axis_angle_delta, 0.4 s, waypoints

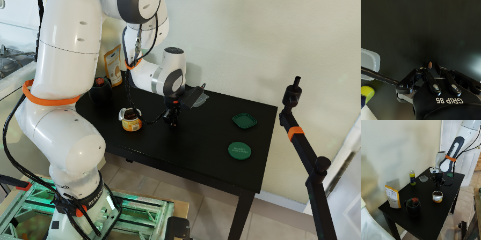R 464 -150 14, 0 1 -100, -96 28 0, 34. Camera -369 -355 792, 73 15 -66, 21 -98 1

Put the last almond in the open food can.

position: 0.0 -0.3 0.0; rotation: -0.73 0.22 -0.65 0.7; gripper: 3.4
